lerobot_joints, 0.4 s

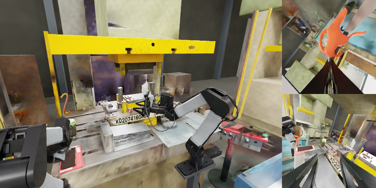R joints 19 68 27 45 -34 -14, 308 -103 271, 60 80 4, 76 -58 28, 54. L joints -6 59 29 -27 -52 92, 237 419 142, 42 75 -51, -84 11 -53, 6. Camera -398 179 584, 87 -39 -30, -41 -91 0
{"right_j1.pos": 19.1, "right_j2.pos": 68.5, "right_j3.pos": 26.7, "right_j4.pos": 45.0, "right_j5.pos": -34.2, "right_j6.pos": -14.3, "right_grip.pos": 55, "left_j1.pos": -5.9, "left_j2.pos": 59.0, "left_j3.pos": 29.1, "left_j4.pos": -26.5, "left_j5.pos": -52.3, "left_j6.pos": 92.0, "left_grip.pos": 6}

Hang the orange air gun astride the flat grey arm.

{"right_j1.pos": 19.1, "right_j2.pos": 68.5, "right_j3.pos": 26.7, "right_j4.pos": 45.0, "right_j5.pos": -34.2, "right_j6.pos": -14.3, "right_grip.pos": 55, "left_j1.pos": -5.3, "left_j2.pos": 56.9, "left_j3.pos": 25.9, "left_j4.pos": -23.1, "left_j5.pos": -52.0, "left_j6.pos": 91.8, "left_grip.pos": 0}
